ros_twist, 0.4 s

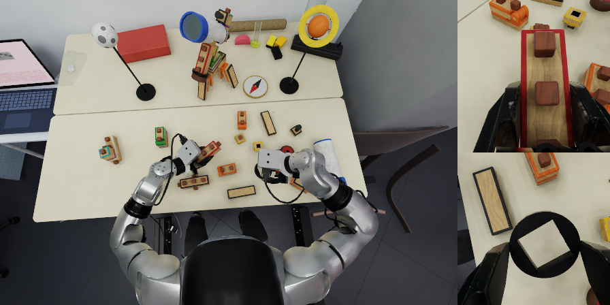R 245 -118 96, 5 50 -86, 99 -17 -4, 57. L 313 61 75, 46 -73 -51, -84 -55 3, 31. Camera 138 0 703, 27 -1 -96, -5 -100 0

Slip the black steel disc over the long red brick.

right_twist: {linear: {x: 0.005, y: 0.156, z: 0.124}, angular: {x: 0.79, y: 0.16, z: 0.07}}
right_gripper: {position: 0.044}
left_twist: {linear: {x: -0.110, y: -0.043, z: 0.062}, angular: {x: -0.59, y: -0.52, z: -0.44}}
left_gripper: {position: 0.020}
